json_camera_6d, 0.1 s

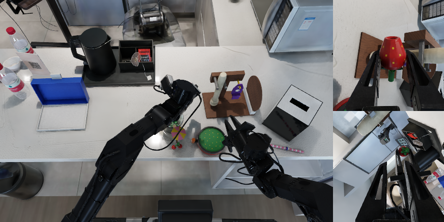R 215 30 796, -22 -68 70, -59 67 46, 21. L 96 -82 885, 40 -46 79, 60 -52 -61, 29. Camera 918, 0 -48 -88
{"right": {"position": [0.215, 0.030, 0.796], "rotation": [0.781, 0.309, 0.543, -0.585, 0.666, 0.463], "gripper": 0.021}, "left": {"position": [0.096, -0.082, 0.885], "rotation": [-0.688, -0.722, -0.069, 0.603, -0.517, -0.608], "gripper": 0.029}}

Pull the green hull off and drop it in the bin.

{"right": {"position": [0.215, 0.030, 0.796], "rotation": [0.781, 0.308, 0.543, -0.584, 0.667, 0.462], "gripper": 0.021}, "left": {"position": [0.129, -0.068, 0.872], "rotation": [-0.738, -0.672, -0.057, 0.536, -0.533, -0.655], "gripper": 0.026}}
